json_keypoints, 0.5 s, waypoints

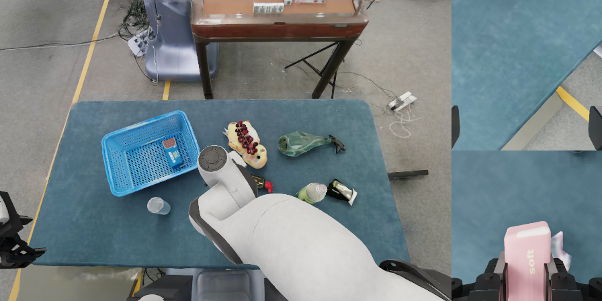R 438 20 65, 1 -3 -100, -77 -64 1, 21. L 253 471 309, 0 0 -100, -75 -66 0, 85. Camera 271 -22 872, 36 4 -93, 3 -100 -3
{"right": {"points": [437.0, 23.7, 184.7, 453.4, 33.3, 64.5, 422.1, 7.5, 65.0]}, "left": {"points": [253.3, 470.4, 429.2, 213.4, 436.2, 309.2, 292.1, 505.6, 309.2]}}

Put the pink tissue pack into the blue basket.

{"right": {"points": [430.1, 20.7, 209.5, 441.6, 30.2, 89.4, 418.1, 10.5, 89.5]}, "left": {"points": [253.3, 470.3, 429.2, 213.3, 436.2, 309.2, 292.0, 505.7, 309.2]}}
